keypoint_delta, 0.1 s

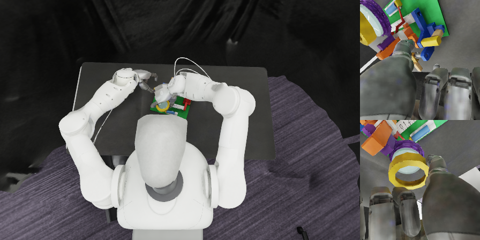R -75 1099 431, -3 100 7, 100 3 1, 71, tips -49 -59 201, -46 -144 198, -17 -77 100, 3 -78 93, 23 -84 83. L -137 1128 553, 34 93 -15, 9 13 99, 65, tips -52 59 201, -51 135 201, -20 75 101, 1 77 96, 18 80 85. Camera 1240, 1 95 30, 100 -1 0

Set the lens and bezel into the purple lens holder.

R500501501545501500458498500t500501500i500501500 L500500500501501504499500495t500500500i500500500r500500500l500500500
